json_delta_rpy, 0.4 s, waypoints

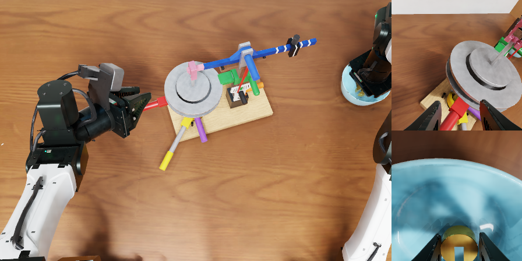R 458 -376 27, 2 -14 -99, -87 -49 5, 28. L 359 149 190, 64 -67 -37, -57 -74 36, 31. Camera 35 35 898, 33 1 -94, 1 -100 0

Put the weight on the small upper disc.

{"right": {"position": {"x": 5.4, "y": 35.1, "z": 84.4}, "rotation": {"roll": 5.7, "pitch": -7.4, "yaw": 11.3}, "grip": 0.00}, "left": {"position": {"x": 0.0, "y": -0.1, "z": -0.2}, "rotation": {"roll": 0.0, "pitch": 0.1, "yaw": 0.0}, "grip": 0.32}}
